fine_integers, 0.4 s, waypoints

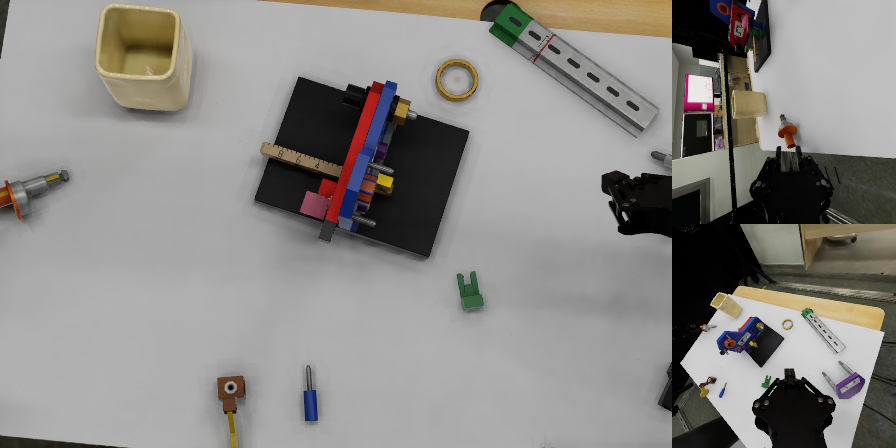R 402 -232 171, 45 55 -71, 46 -82 -35, 0. L 332 392 49, 64 -56 -53, -53 17 -83, 25. Camera 149 -7 1087, 20 2 -98, 10 -99 0
40220,-23190,17138,-24754,-4666,-8006,0,33174,39234,4862,-12891,21567,-13365,2501

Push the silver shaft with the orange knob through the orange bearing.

40206,-23163,17183,-24749,-4665,-8010,0,33029,39077,4679,-16585,19519,-13766,2638
